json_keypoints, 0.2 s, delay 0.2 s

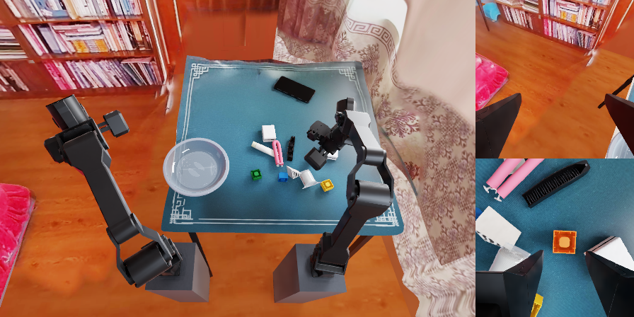R 364 -253 70, 18 19 -97, 73 -68 0, 45. L 295 432 283, 63 43 -65, 55 -83 -2, 86. Camera -146 33 920, 50 0 -87, 1 -100 1
{"right": {"points": [342.6, -275.6, 186.2, 340.0, -230.6, 70.4, 387.7, -274.8, 70.4]}, "left": {"points": [219.8, 380.3, 360.8, 324.3, 387.7, 281.9, 266.0, 476.2, 284.2]}}

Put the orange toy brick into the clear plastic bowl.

{"right": {"points": [345.4, -274.4, 178.9, 342.2, -229.4, 62.8, 391.3, -274.6, 63.1]}, "left": {"points": [220.1, 381.8, 362.0, 324.3, 390.1, 282.8, 265.3, 478.1, 285.2]}}
